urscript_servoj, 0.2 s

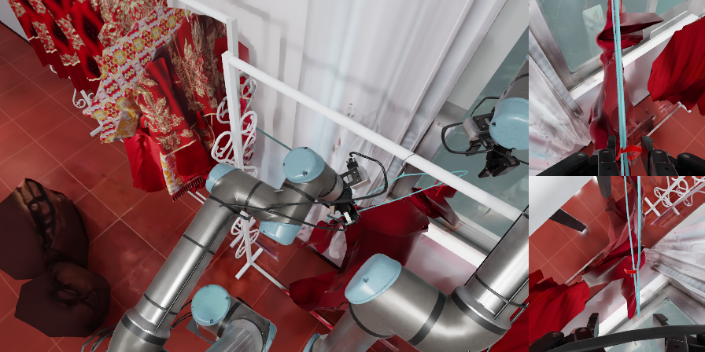R joints 81 -73 28 -49 -94 43, 528 -222 1704, 7 -9 -99, 79 62 0, 59. L joints -93 -61 -105 -80 67 -137, 353 -8 1559, 34 -42 -84, -77 -63 0, 29. Camera -127 -2 2360, 48 26 -83, 48 -88 0
servoj([1.4120, -1.2771, 0.4841, -0.8553, -1.6472, 0.7424]) # right
rq_move(82) # right
servoj([-1.6194, -1.0725, -1.8283, -1.4018, 1.1616, -2.3932]) # left
rq_move(170) # left

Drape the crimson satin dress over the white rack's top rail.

rq_move(81) # right
servoj([-1.6141, -1.0848, -1.8210, -1.4128, 1.1436, -2.3535]) # left
rq_move(254) # left
